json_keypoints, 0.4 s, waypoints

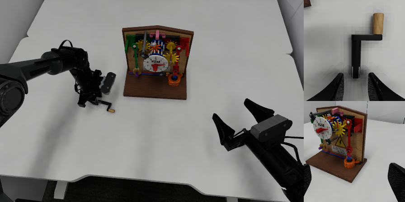R 285 -219 219, 84 51 -17, 52 -85 -1, 90. L 396 198 22, -1 -9 -100, -98 18 0, 27. Camera 16 -43 702, 50 5 -87, 10 -99 0
{"right": {"points": [184.2, -280.8, 239.3, 256.6, -172.3, 219.5, 313.7, -266.1, 218.9]}, "left": {"points": [397.9, 208.6, 141.3, 373.0, 202.6, 21.7, 419.2, 194.1, 21.7]}}

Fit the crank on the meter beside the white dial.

{"right": {"points": [184.4, -280.9, 239.2, 256.6, -172.2, 219.3, 314.0, -266.2, 218.6]}, "left": {"points": [397.2, 205.2, 132.1, 371.8, 199.2, 12.6, 418.8, 190.3, 12.6]}}
